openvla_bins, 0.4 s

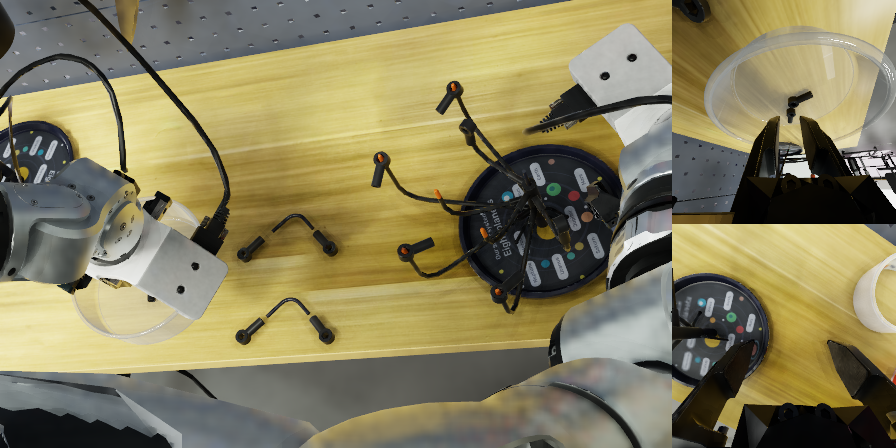R 228 -43 730, 12 -3 99, 82 -56 -12, 82. L -169 31 841, -2 24 97, -49 85 -22, 22. Camera 697, -33 -40 -85

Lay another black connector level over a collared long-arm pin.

128 128 128 128 128 128 255 130 130 132 128 128 128 71
